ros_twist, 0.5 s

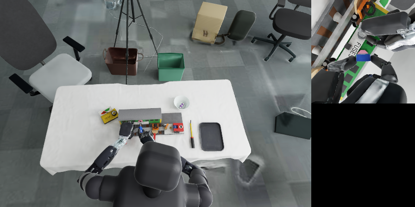R 349 92 110, 88 43 -17, -9 52 85, 25, tips 17 17 127, 21 73 147, 6 39 86, -11 34 83, -29 33 81. L 394 145 78, 66 -13 -74, 75 13 64, 0, tips -35 23 127, -30 58 142, -11 34 85, 6 36 82, 22 39 80. Camera -10 -12 1197, 46 2 -89, 7 -100 2

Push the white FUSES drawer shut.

right_twist: {linear: {x: 0.000, y: 0.000, z: 0.000}, angular: {x: 0.00, y: 0.00, z: 0.00}}
right_gripper: {position: 0.000}
right_thumb: {thumb_x: 0.000, thumb_y: 0.000, thumb_z: 0.000}
right_index: {index_x: 0.000, index_y: 0.000, index_z: 0.000}
right_middle: {middle_x: 0.000, middle_y: 0.000, middle_z: 0.000}
right_ring: {ring_x: 0.000, ring_y: 0.000, ring_z: 0.000}
right_little: {little_x: 0.000, little_y: 0.000, little_z: 0.000}
left_twist: {linear: {x: -0.003, y: -0.002, z: 0.004}, angular: {x: -0.01, y: 0.00, z: 0.00}}
left_gripper: {position: 0.000}
left_thumb: {thumb_x: 0.000, thumb_y: 0.000, thumb_z: 0.000}
left_index: {index_x: 0.000, index_y: 0.002, index_z: 0.001}
left_middle: {middle_x: 0.000, middle_y: 0.000, middle_z: 0.000}
left_ring: {ring_x: 0.000, ring_y: 0.000, ring_z: 0.000}
left_little: {little_x: 0.000, little_y: 0.000, little_z: 0.000}
